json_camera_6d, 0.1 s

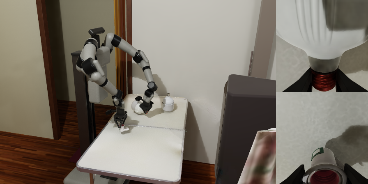R -122 236 1808, 0 94 34, 34 -32 88, 46. L 67 159 2064, 1 71 71, 70 -51 50, 26. Camera 914, 0 -94 -34
{"right": {"position": [-0.122, 0.236, 1.808], "rotation": [-0.941, -0.118, 0.317, 0.338, -0.323, 0.884], "gripper": 0.046}, "left": {"position": [0.067, 0.159, 2.064], "rotation": [-0.711, -0.495, 0.500, 0.703, -0.507, 0.498], "gripper": 0.026}}

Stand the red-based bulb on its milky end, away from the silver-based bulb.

{"right": {"position": [-0.123, 0.232, 1.807], "rotation": [-0.941, -0.124, 0.314, 0.337, -0.323, 0.884], "gripper": 0.000}, "left": {"position": [0.067, 0.154, 2.062], "rotation": [-0.711, -0.482, 0.511, 0.703, -0.507, 0.499], "gripper": 0.000}}
